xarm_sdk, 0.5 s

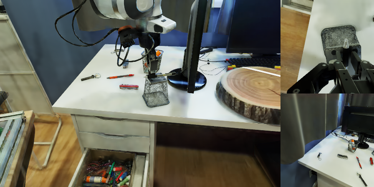R 542 287 130, 7 -2 -100, 12 99 -1, 24. Camera 332 -324 478, 21 80 -56, 96 -27 -2
arm.set_servo_cartesian([541.5, 287.2, 129.9, -179.3, 4.3, 172.9])
arm.set_gripper_position(233)

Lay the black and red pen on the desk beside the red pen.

arm.set_servo_cartesian([546.8, 287.6, 126.9, -179.6, 5.8, 172.3])
arm.set_gripper_position(236)
